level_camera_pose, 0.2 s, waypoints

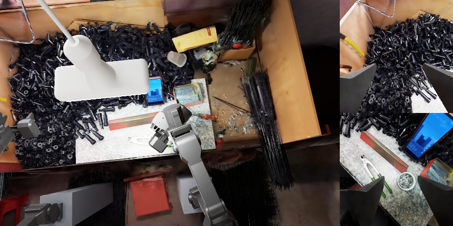R -21 835 163, -34 85 39, 62 -11 78, 61. L -519 719 165, -5 63 77, 100 -2 8, 86. Camera 1006, 0 97 24, 100 0 0
R495709291466585539562489578061 L370680291495563577600498508086

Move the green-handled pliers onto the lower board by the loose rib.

R485721285465591521537492593061
